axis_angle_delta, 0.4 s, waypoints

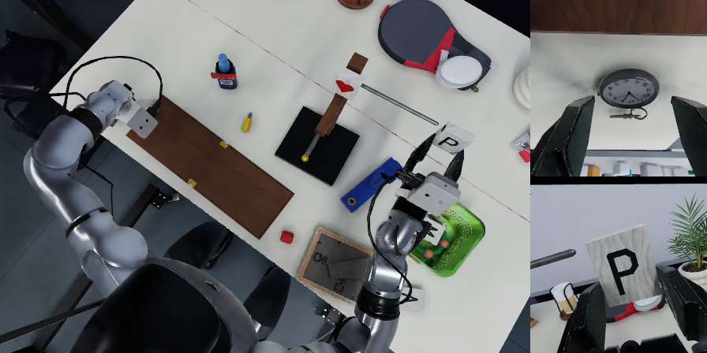R 446 -169 271, 98 10 16, 10 -99 -1, 44. L 210 435 16, -1 39 -92, -100 -1 1, 54. Camera 137 -44 833, 18 13 -98, 59 -81 0

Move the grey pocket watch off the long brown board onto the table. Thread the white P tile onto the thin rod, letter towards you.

right position: -0.1 0.1 0.8; rotation: -0.05 -0.91 0.40 1.2; gripper: 0.0
left position: 0.0 0.0 0.0; rotation: -0.20 0.27 -0.94 0.1; gripper: 5.5
